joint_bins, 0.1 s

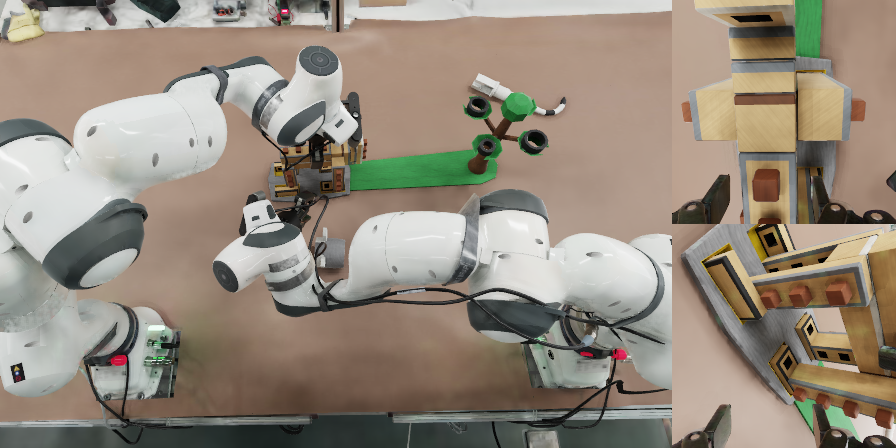R joints 81 53 -3 -73 -45 99 41, 305 87 86, 66 -40 -63, 54 -34 77, 60. L joints -74 25 27 -108 -6 132 42, 427 77 142, 4 11 -99, -100 -7 -5, 59. Camera -94 18 1032, 35 1 -94, -1 -100 -1

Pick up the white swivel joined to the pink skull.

128 128 128 128 128 128 128 177 128 128 128 128 128 128 128 174
